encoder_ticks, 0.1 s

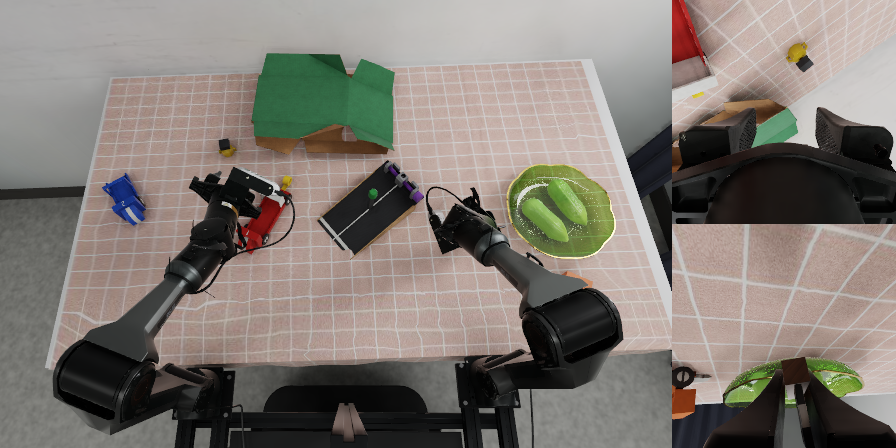R joints 19 92 -47 -48 56 -56, 298 -338 74, 23 -57 -79, 96 28 8, 11. L joints -20 86 -48 72 22 -50, 402 224 157, 79 9 -60, 29 82 50, 49. Camera -6 1 915, 37 0 -93, -4 -100 -2
2263,3100,1508,1504,2684,1414,11,1821,3021,1502,2862,2295,1479,49

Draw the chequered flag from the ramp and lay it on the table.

2271,3205,1500,1449,2657,1464,0,1970,2938,1608,2956,2057,1454,50
